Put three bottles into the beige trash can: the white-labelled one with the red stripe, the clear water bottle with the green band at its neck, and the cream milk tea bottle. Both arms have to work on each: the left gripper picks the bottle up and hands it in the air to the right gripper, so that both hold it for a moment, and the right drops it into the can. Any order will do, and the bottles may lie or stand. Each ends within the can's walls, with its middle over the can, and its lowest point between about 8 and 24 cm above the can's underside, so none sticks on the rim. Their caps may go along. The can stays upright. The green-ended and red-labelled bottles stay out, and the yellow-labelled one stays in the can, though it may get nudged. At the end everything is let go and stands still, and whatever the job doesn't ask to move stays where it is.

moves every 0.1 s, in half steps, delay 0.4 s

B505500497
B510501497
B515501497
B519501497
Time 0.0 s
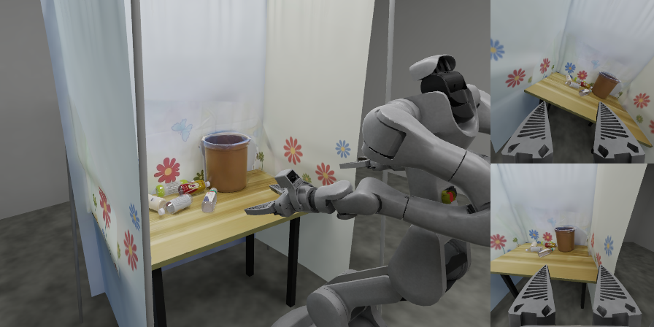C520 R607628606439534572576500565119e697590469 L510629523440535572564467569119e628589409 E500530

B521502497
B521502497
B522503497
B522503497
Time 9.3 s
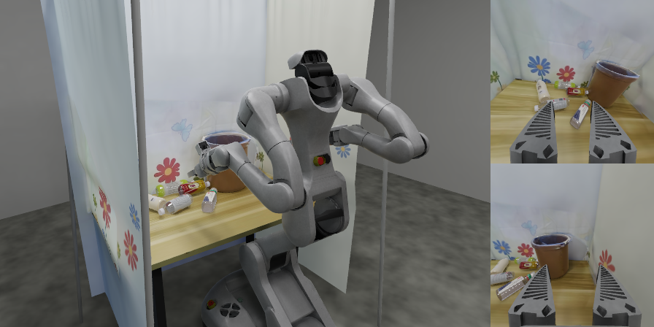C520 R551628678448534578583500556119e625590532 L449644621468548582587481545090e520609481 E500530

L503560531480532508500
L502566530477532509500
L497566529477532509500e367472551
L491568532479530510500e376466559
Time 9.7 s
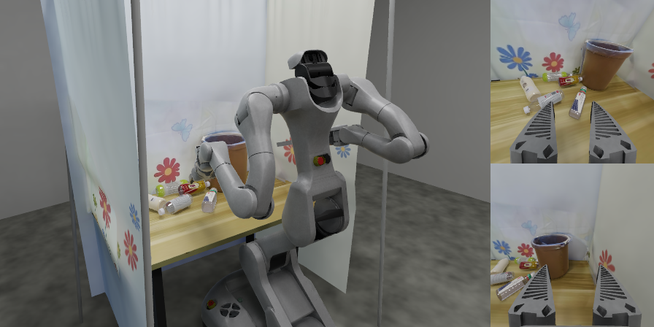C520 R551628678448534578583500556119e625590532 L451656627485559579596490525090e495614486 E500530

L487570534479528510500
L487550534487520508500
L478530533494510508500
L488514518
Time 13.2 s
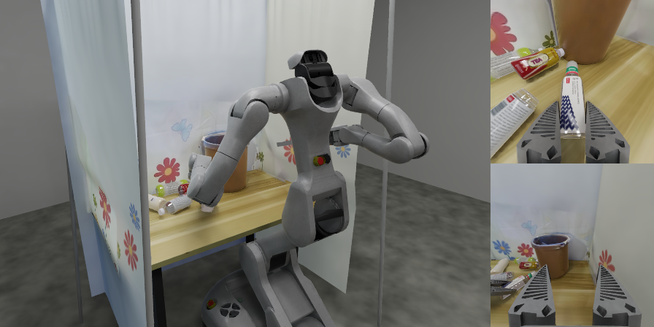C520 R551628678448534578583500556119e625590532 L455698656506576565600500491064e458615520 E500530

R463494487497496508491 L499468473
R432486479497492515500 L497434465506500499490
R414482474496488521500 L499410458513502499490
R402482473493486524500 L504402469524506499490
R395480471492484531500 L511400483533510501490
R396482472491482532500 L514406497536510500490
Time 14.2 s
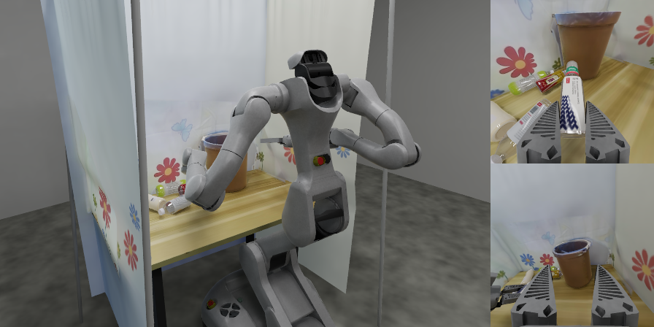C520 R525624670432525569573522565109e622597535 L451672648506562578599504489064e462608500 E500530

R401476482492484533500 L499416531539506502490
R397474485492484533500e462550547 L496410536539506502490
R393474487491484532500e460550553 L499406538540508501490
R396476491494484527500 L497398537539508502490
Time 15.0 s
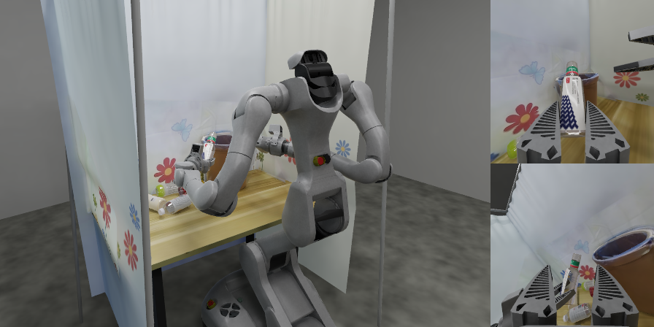C520 R485617661412497548537558573109e607615549 L453638659516513598597513482064e470612496 E500530

R490492501e509510516 L500484500
R498496499 L500490500
R498494499 L500490500
R498494499 L498490499
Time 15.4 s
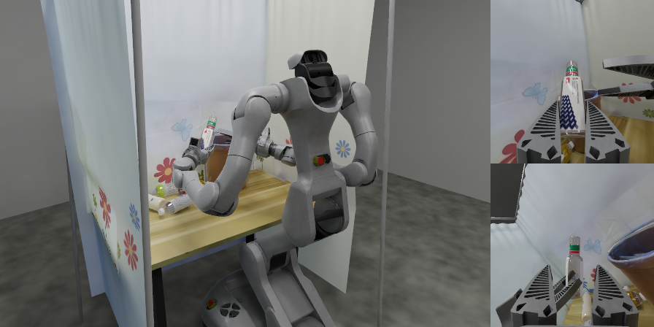C520 R471614661410488543527563573109e598620555 L453624662519498598597517482064e471615500 E500530

R498494499 L498492499
R499496502 L497496501
hold
hold
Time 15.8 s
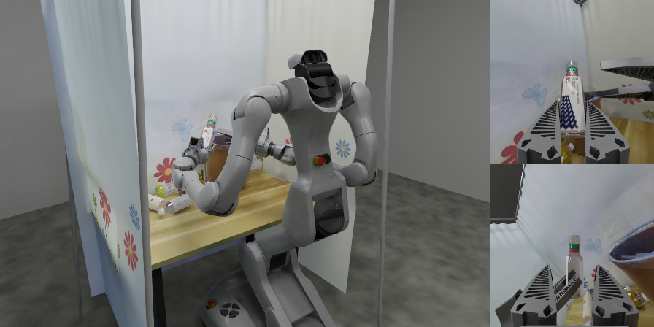C520 R470614661410488542526563573109e599621557 L453623662519497598597517482064e471615501 E500530

hold
hold
R483498508500502500495
R463494516502502501495
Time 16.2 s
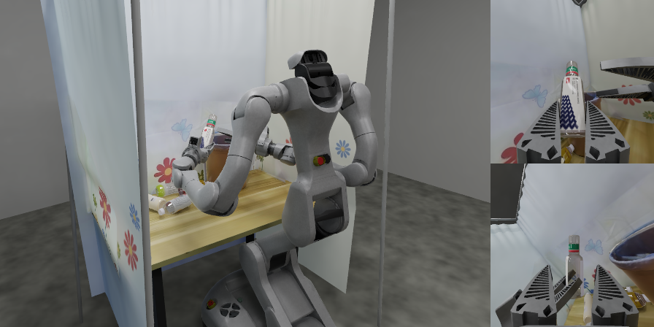C520 R470613661410488542526563573109e598621558 L453622663519496598597517482064e471615501 E500530

R445494526502500501493
R435492533e462524554
R438492528e469522554
R446492524
R462494518501500498495
R475496512500500500495
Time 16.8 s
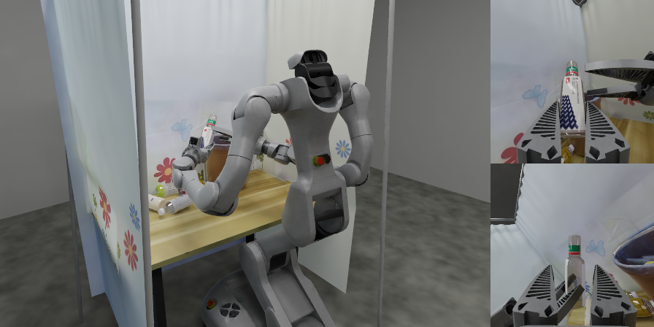C520 R462611664411487543526563573101e593623562 L453622663519496598597517482063e471615501 E500530

R485502504501500498490e502508518
R493506500501500498490e510508514
R500504500500500500490
R500504500498500499490
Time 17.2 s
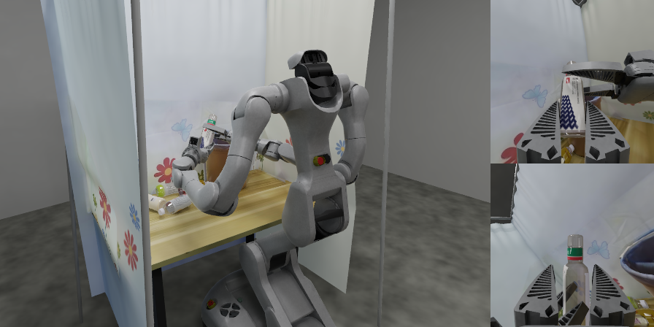C520 R453609669411487543526563573096e588626569 L453622663519496598597517482063e471615501 E500530

R498504499500500500490
R498502496500498500490
R498502496500498500490
R496502495500498500490
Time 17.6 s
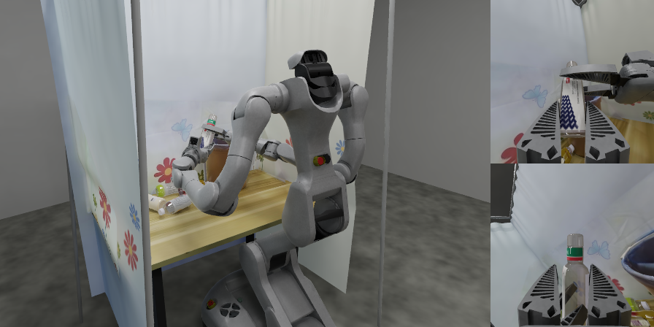C520 R452610669411487543526562574079e588627571 L453622662519496598597517482063e471615501 E500530

R497502493500498500490
R497502493500498500490
R497502493500498500490
R497502493500498500495
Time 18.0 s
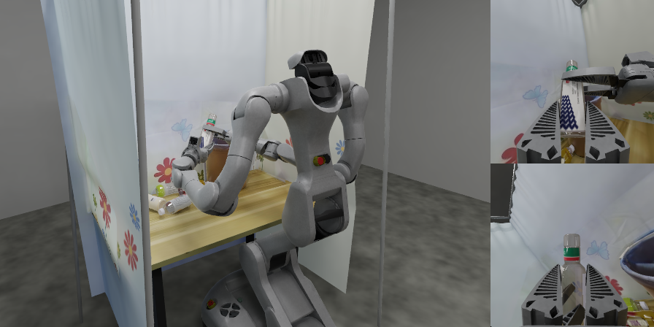C520 R452610670411487544527562573063e588627572 L453622662519496598597517482063e471615501 E500530

R497502493500498500495 L501504498498500499537
R497502493500498500495 L502504497498500499537
R498504496498498499505 L494506477500500500528
R498504499 L487508458500500500506
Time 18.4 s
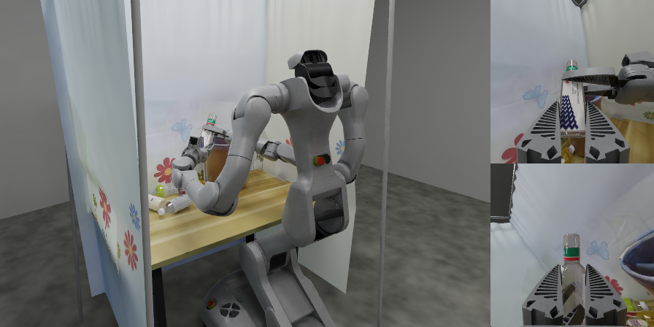C520 R452610670411487544527562573062e588627572 L453622662519496598597517482063e471615501 E500530

R504484512501502498500e509508518 L468532443494496498500
R508466524e507510529 L451552434491490496500
R515444546509506489500 L447560446485480490500
R525434572516510479500 L450560460480474487500
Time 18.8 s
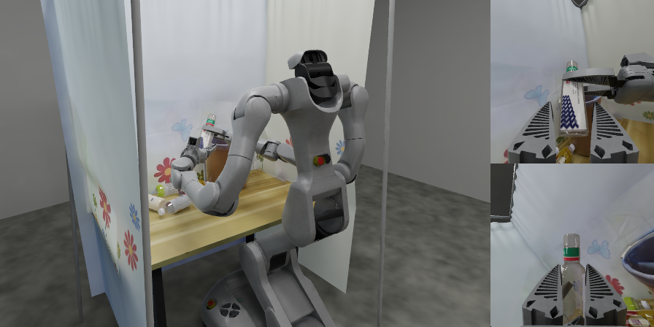C520 R452610669410487542526562574062e588627572 L452622660519495598597517482098e471615499 E500530

R535432588521512476500 L454556472477470485500
R536440594525514473500 L457554478477470485500
R538452595526516472500 L462550482478470483500
R538460595525516473500 L459548485479468484500
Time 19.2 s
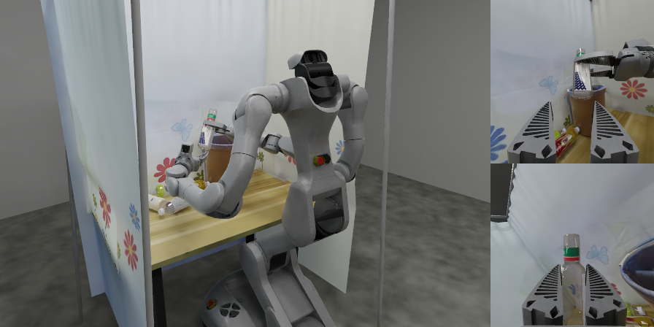C520 R454603675411491545531559575062e588629578 L441630649509502600599512491099e475611491 E500530

R541472597523516472500 L462546489478470486500
R543480601524516471500 L465546491478470486500
R544498604524516471500 L467542495478470486500
R546516608523516472500 L468540498478470486500
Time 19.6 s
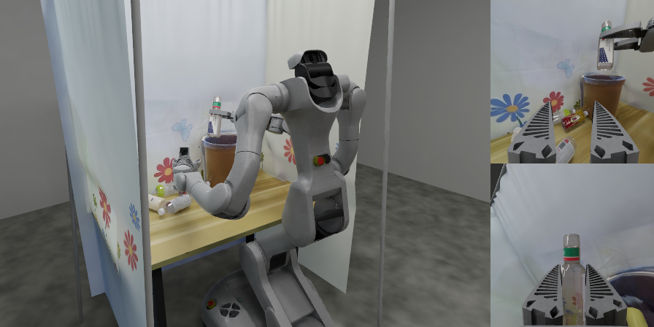C520 R461593694415499552548539579062e585631594 L431640645487518598599502513099e481610486 E500530

R543550598521516476500 L466538501478470486500
R537572585519514479500 L465536503480470487500
R524594554511506488500 L463534504480470487500
R516608534 L462534506481470485500
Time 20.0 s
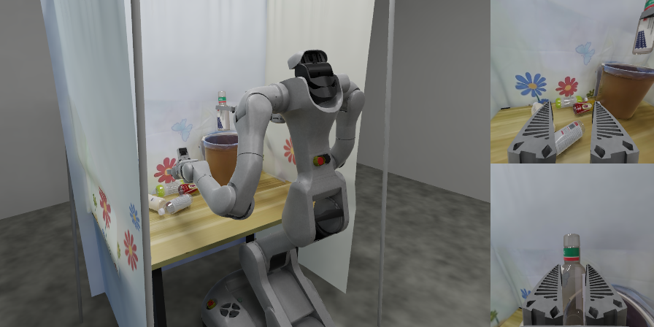C520 R469592713421506561562515577062e585630609 L423650642469536588593495535099e483614490 E500530

R511606517 L463534509481470485500
R507594507 L462540511480470487500
R503566502498500499539e501504477 L461542515481472485500
R503542502498502499539e497502483 L458544516481470485500
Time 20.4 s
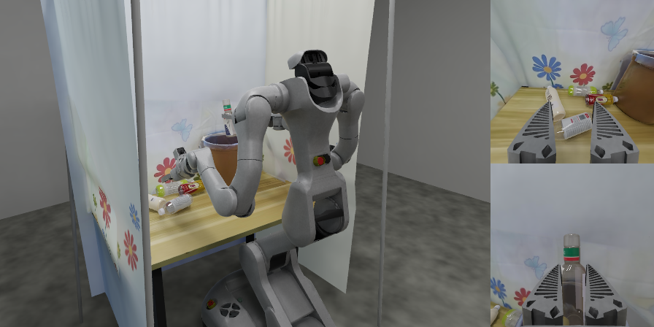C520 R475607728427508568568500574062e592630614 L415660641455552572582493556099e484623504 E500530

R504518505500502500522 L455548518480470487500
R504508505 L454550522480472487500
L464540522488482492500e473486573
L475530524496492495500e470488531
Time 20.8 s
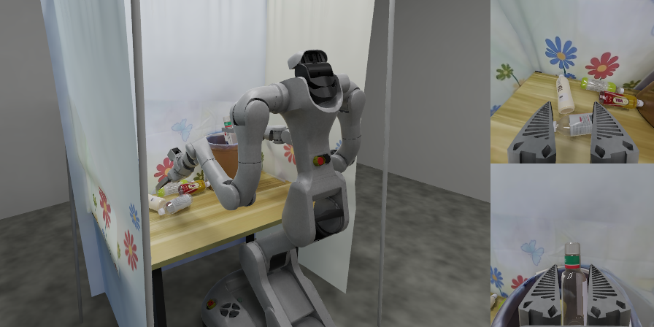C520 R475623729426509567567500574086e595631610 L406669642447567552568495574099e485629528 E500530

L479516506
L488502499
L492498494
L493500496
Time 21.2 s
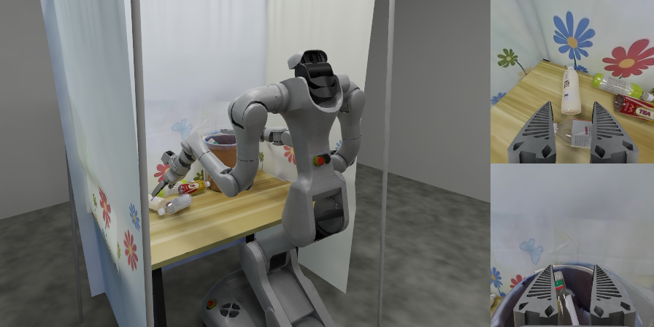C520 R476625730427509568568500573099e595631609 L399680646446576536555499584099e483629548 E500530

L493500496
L493500496
L498500496
L498500496
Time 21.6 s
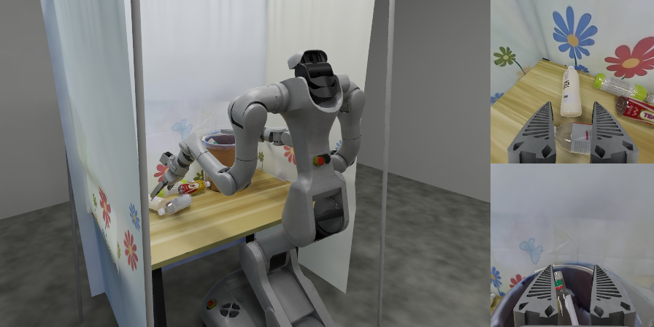C520 R476625730427509568568500573099e595631609 L397681647446577535554499584099e482628549 E500530

hold
R510484492500500500511 L488514504
R517470485500500500511 L479526510
R536458471500500500506 L471542522499500502500
R551452459 L465550527
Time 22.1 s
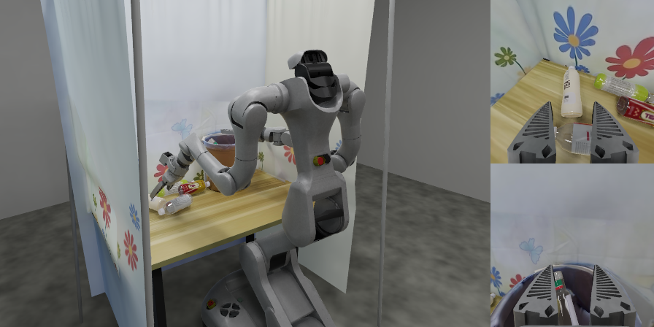C520 R476625730427509568568500573099e595631609 L397681646446577535554499584099e481628549 E500530

R559458451 L465548524
R561468444 L467542521
R547482454 L474534521
R535492466 L478528519
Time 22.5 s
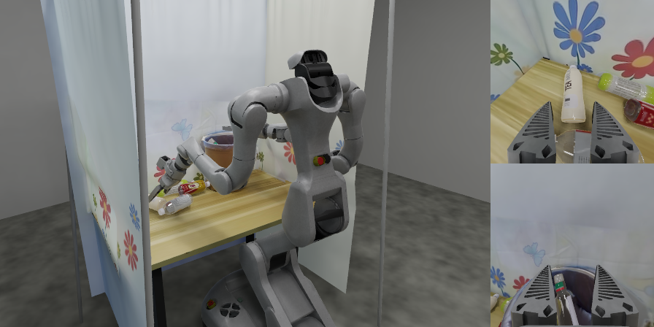C520 R480618725427508568568499573109e599632607 L392688648445576534553500585099e477627550 E500530

R520496484 L484520516500500500460
R508500496 L492512512500500500460
R504500501 L498504511500502500461
R504500501 L503502507500502500476
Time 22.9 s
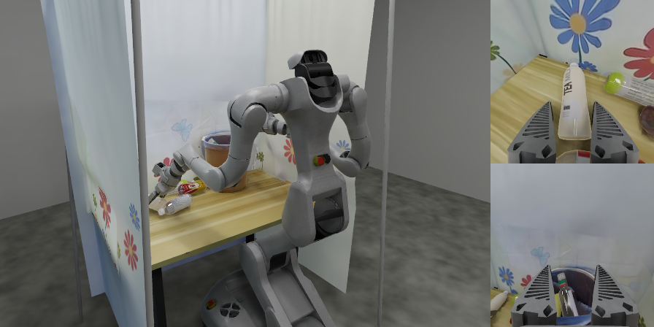C520 R491611716427508568568499573109e607632600 L385696652445576534553500585099e472624552 E500530

L504502505500502500476
R503496502 L504502505500502500476
L504502505
L505502503
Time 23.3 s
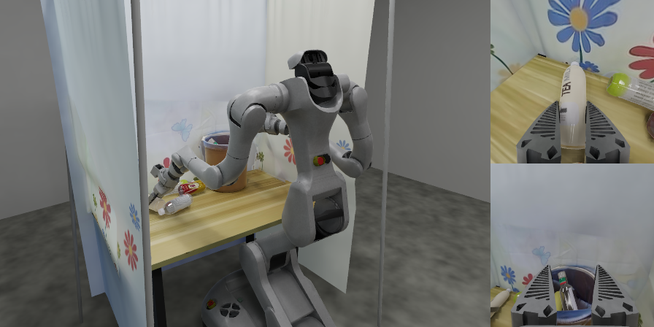C520 R492611714427509568568499574109e609631598 L383698653445576533552501585064e470623553 E500530

L505502503
L503502502
hold
hold
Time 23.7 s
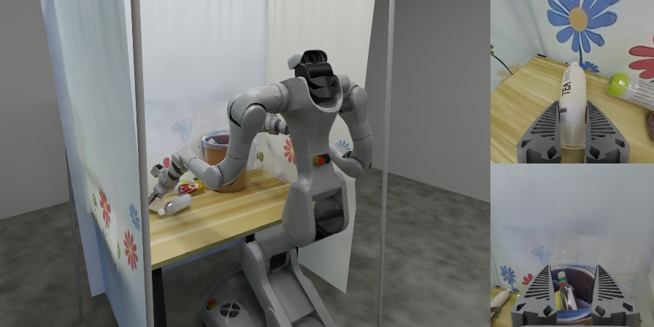C520 R493611715427509568568499573109e609631598 L383698653445576534553501585064e470623553 E500530

hold
L504480501
L506458502
L521424502504502501490
L534402503506506502490
L550406504512516508490
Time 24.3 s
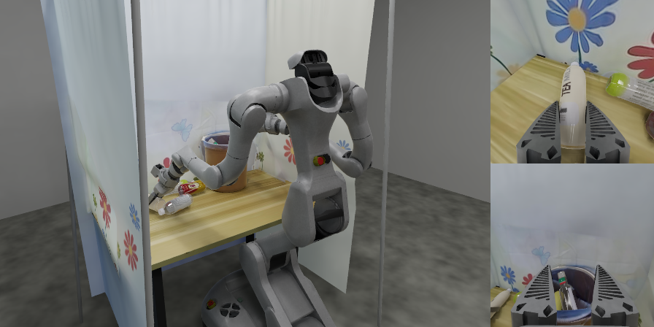C520 R493611715427509568568499573109e609631598 L384698654445576534553501585064e470623553 E500530

L559416505518526512490
R496502488499500502500 L565434500520530513490
R495502475497498505500 L561444495519530515490
R492506454492496509500 L559450498519530515490
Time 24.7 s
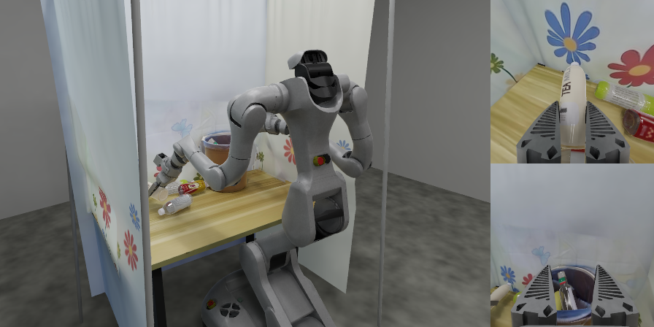C520 R493611715427509568568499573109e609631598 L389682655445574539557498582064e473624550 E500530

R488506439488492514500 L557454497519530515490e486480387
R483508428486490517500 L556456499519530515490e485472392
R482508423485490519500 L554460498519530515490
R482508423482490519500 L558462500521530516490
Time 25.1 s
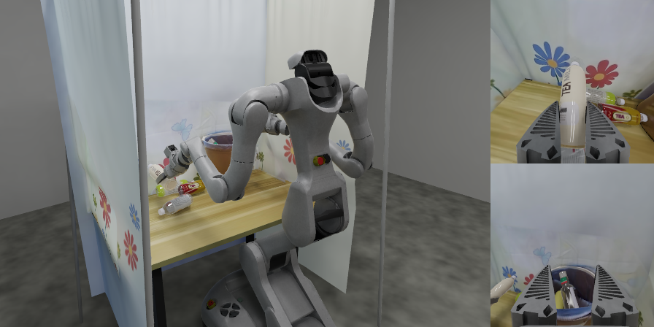C520 R492611712426509567567502574109e609631595 L402667657450561561574493567064e475627532 E500530

R483508428481488521500 L556462499521530516490
R482506433483488522500 L558462500519530515490
R483508436484490521500 L555462500519528515490
R480510436482490519500 L550462500521528516490
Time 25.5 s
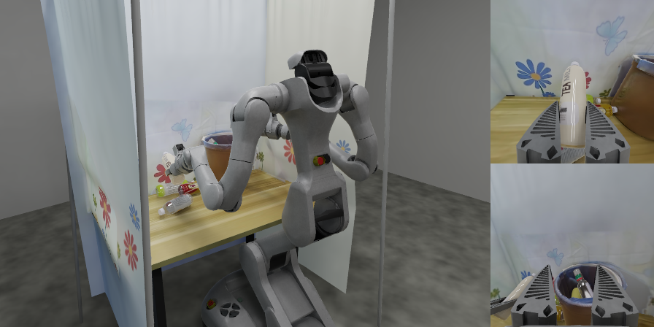C520 R489612698421506561561517577109e611630585 L414658659460546580587493548064e473622512 E500530

R479510438482490519500 L552460501521530516490
R477510437482490519500 L555458500520530513490
R477510437481490521500 L554456502522528514490
R471508435481490521500 L555450503521528516490
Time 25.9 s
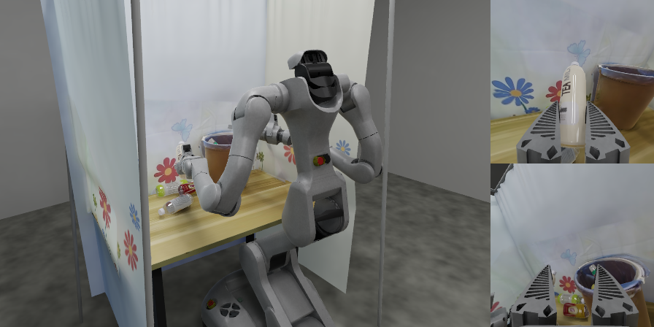C520 R486612685416500554551534579109e612628575 L427649660476529593596497526064e472616500 E500530

R467508435482490519500 L562446505522530514490
R463506444484492516500 L558434507522528514490
R461504455488494514500 L552426508521526516490
R466500475492496509500 L534432506516520513490
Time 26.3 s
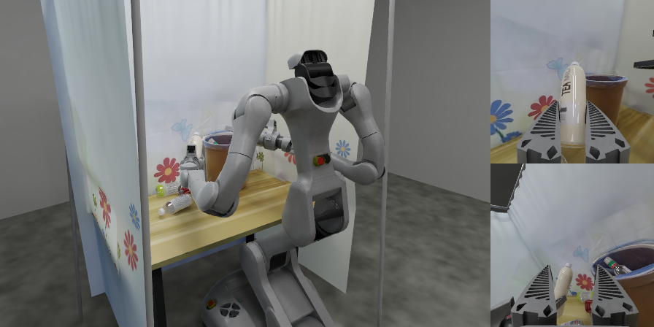C520 R480612671412494548538550577109e612625568 L440640661495513599600505504064e471613497 E500530

R473498494496498507500 L514444504510514507490
R484498499e479500496 L501466503505506503490
R494498498e487498494 L492482502
L494490501
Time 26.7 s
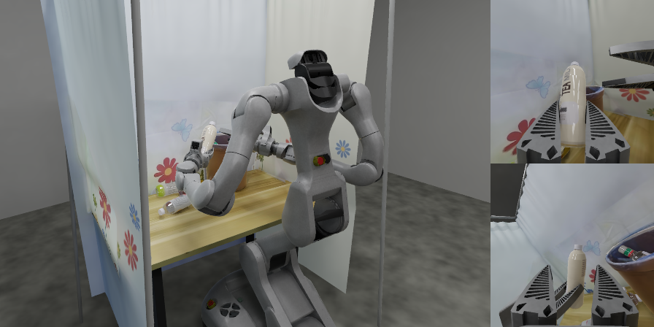C520 R473613661410489543528561574109e609623563 L453628662515500599598515485064e468612498 E500530

R498506499 L494490501e506506502
R498506499 L494490501e506506502
R498506499 L494492501
R498504499 L497496501
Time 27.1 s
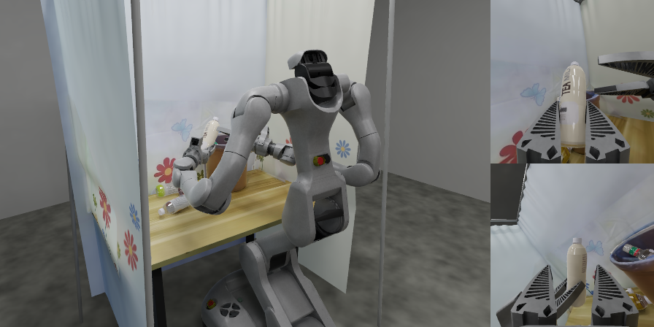C520 R470612661411487543526563573109e606623563 L454624662519498598597517481064e465611499 E500530

hold
hold
hold
hold
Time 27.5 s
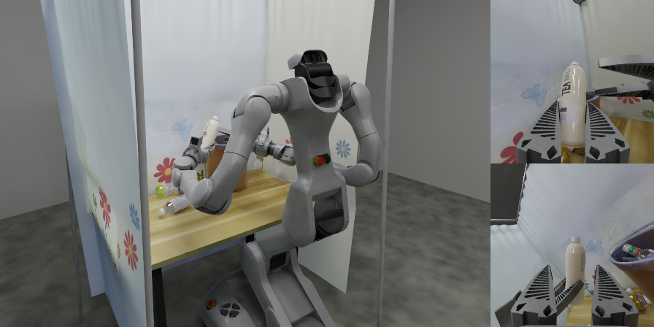C520 R470612661411487543526563573109e606623563 L454623663519497598597517481064e466611499 E500530

hold
R483498508498500499495
R466498516497500501495
R448494528499500502493
R436492534
R440488532
R448486528
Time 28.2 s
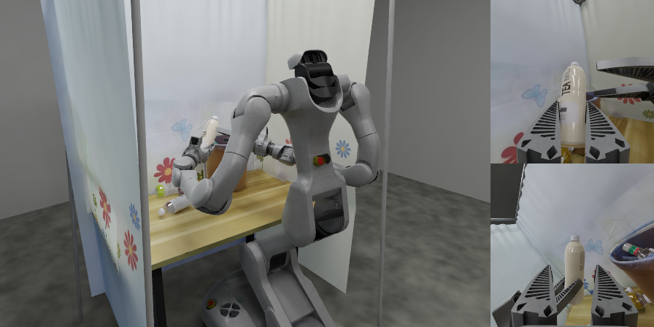C520 R468613661410488543526563573105e604624564 L453623663519497598597518482064e466612499 E500530

R463490519500500500495
R475492512500500500495
R487496506500500500490
R495498504500500500490
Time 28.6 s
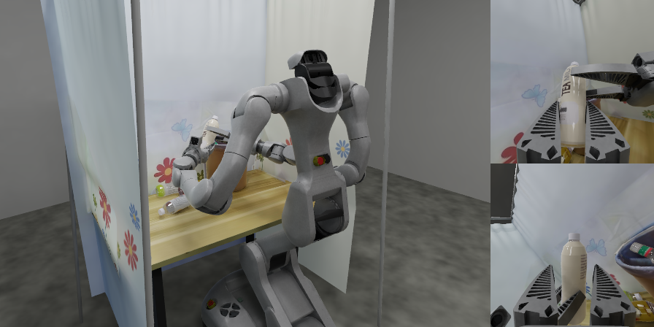C520 R457612667411487543526564573100e594627570 L453623663519497598597518482064e466612499 E500530

R499500502498500499490
R499500502498500499490
R499496502500500500490
R501496503500500500490
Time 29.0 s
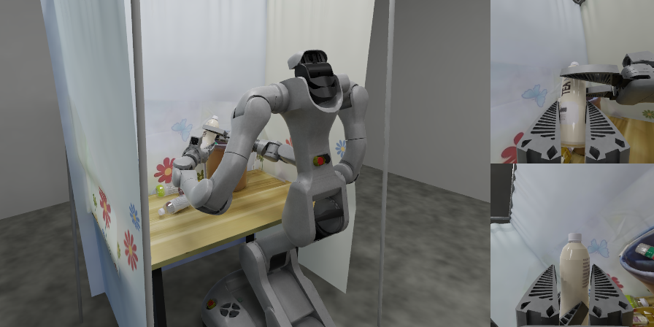C520 R453611669411487543526564573087e590627573 L453623663519497598597518482064e466612499 E500530

R501496503500500500490
R500496500500500500490
R500496500500500500490
R500496500501500503490
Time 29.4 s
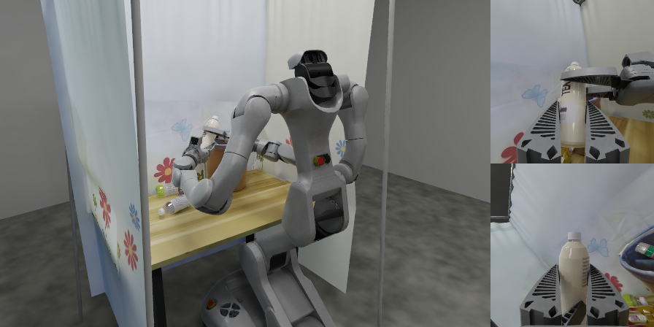C520 R453612669410488543526564572070e590627573 L453623663519497598597518482064e466612499 E500530

R500498500501500503495
R501498498500500500495
R501498498500500500495
R500498500500500500505
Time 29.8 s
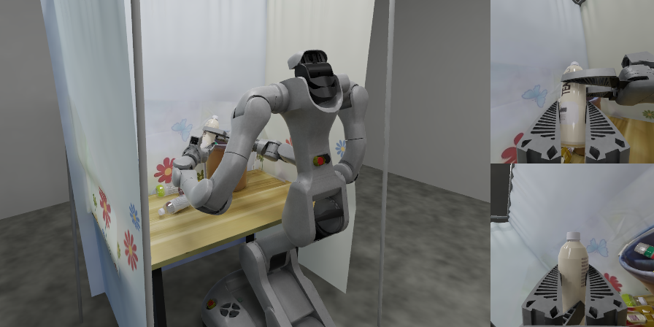C520 R453611669410488543527564572063e590627573 L453622663519497598597518482064e466612499 E500530

hold
hold
L499502497500500500537
L499502497500500500537
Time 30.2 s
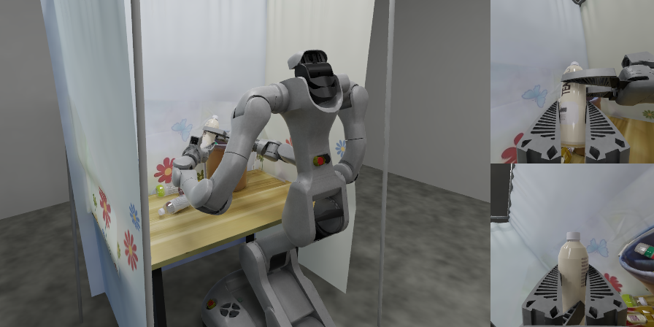C520 R453611669410488543526564572063e590627573 L453622663519497598597518482064e466612499 E500530

L493504478500500500527
L488506461501500498505
R502484508 L469522438497502501500
R504468519501500498500 L453538426491502503500
R514450548508506491500e494512542 L444548432477504509500
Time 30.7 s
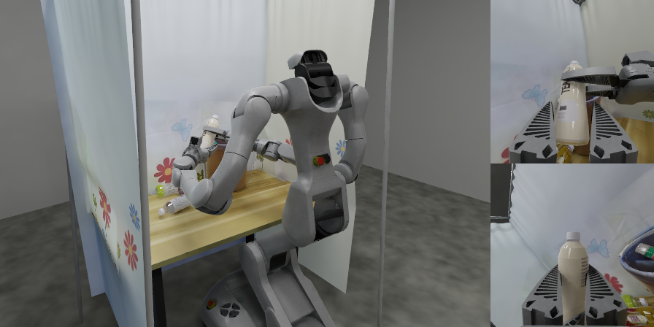C520 R453611669410488543526564573063e590627573 L453623662519497598597518482096e466611499 E500530

R520438571513510484500 L447556443470508513500
R525434586519510479500 L451558455465510513500
R527440593521512476500 L452556463465508513500
R528448598522514474500 L452550471466508516500
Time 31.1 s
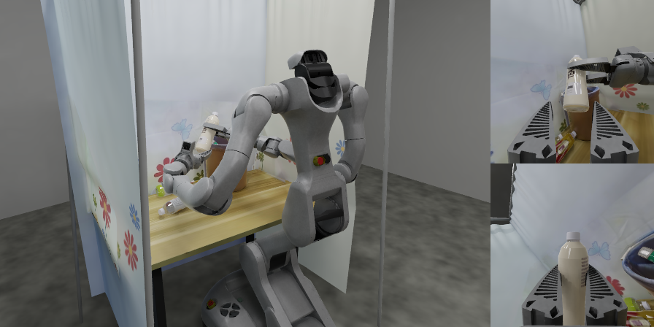C520 R453606672410489543527563573063e589628576 L445627650520502598596519480098e466606493 E500530

R531456602523514472500 L453550473466508516500
R533466606525514473500 L452548478466508516500
R533472609525516473500 L452548482466508516500
R535486614524516471500 L454550486465510517500
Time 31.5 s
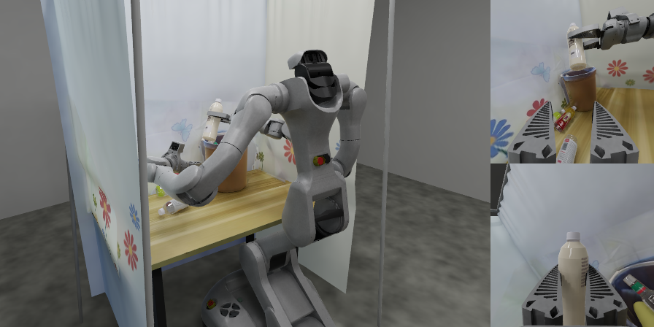C520 R458595689413496549541549577063e585630590 L435639641525527593593522469098e457595490 E500530

R538496616523516472500 L453546488465510517500
R540514618522516474500 L449544490467508517500e457464553
R537528614519514474500 L446544495467506517500e461476558
R535550603515510481500 L447546503469506518500
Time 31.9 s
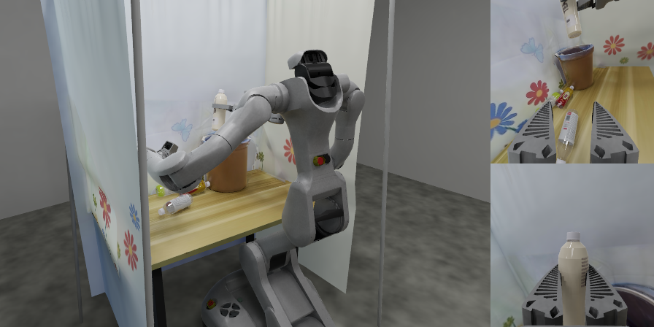C520 R464589709418503557556527579063e582630608 L427650636526552581588521458098e448584495 E500530

R531566590512508489500 L445542511471508519500
R526590565506506494500e522506493 L450544522473508516500
R517606543e516510477 L455546535476506515500
R512602522 L473532540488502511500
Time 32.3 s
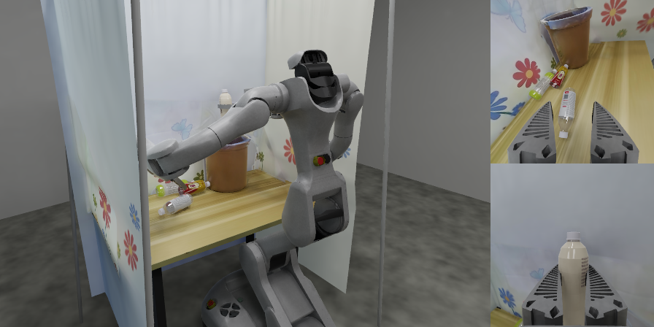C520 R470593730424509565565505576063e584627623 L420665632525574562583517447098e439578507 E500530

R510590514 L490516541498500503500
R502564504499502497538 L498514518
R503544502499502497538 L501502510e494486508
R503522502500500500521 L499498504e493482503
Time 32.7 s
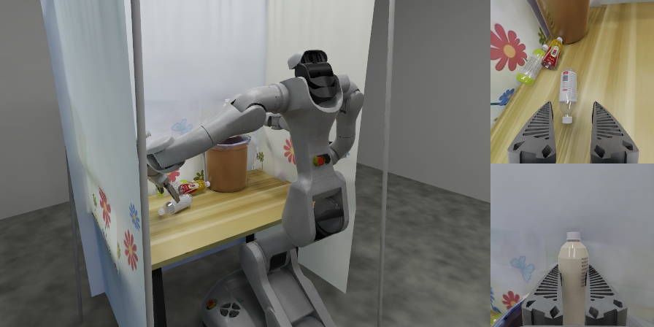C520 R474610742426508567567500574063e589628623 L412679633519588543578513439098e433580522 E500530

R503514502 L489490505
R503508502 L495494504
R503506502 L501496503
R503506502 L501498503
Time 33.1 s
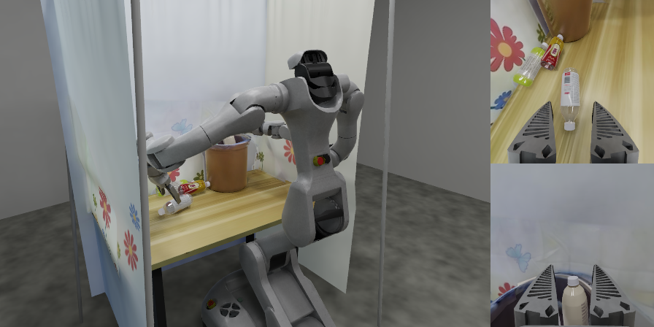C520 R474620742426509567567500574097e590629620 L413682636519589542578512439098e432581527 E500530

R502504504
R502504504
hold
hold
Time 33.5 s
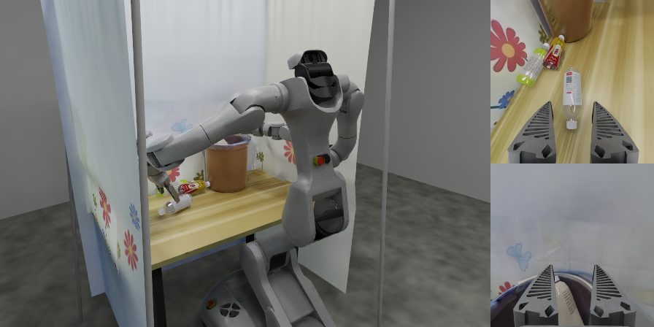C520 R474621742426509567567500574099e590629620 L412681637518589542578513439098e432580527 E500530

hold
hold
R509484494500500500511 L504518508
R517470485500500500511 L507536514501502503500
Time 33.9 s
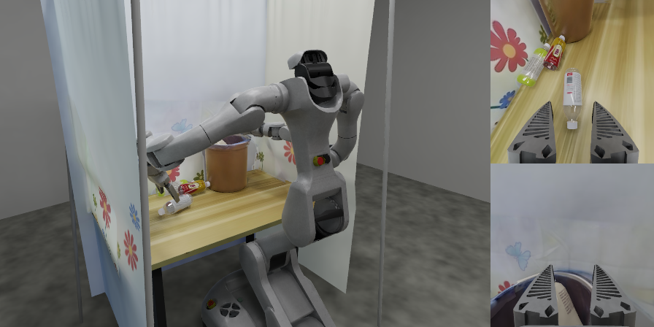C520 R475622742426509567567500574099e590629620 L411681637518589542578513439098e432580527 E500530

R537458469500502500506 L509552523
R550454457 L513560528
R557462447 L512552529
R559472443 L508542527
R547486454 L504528519500500500460
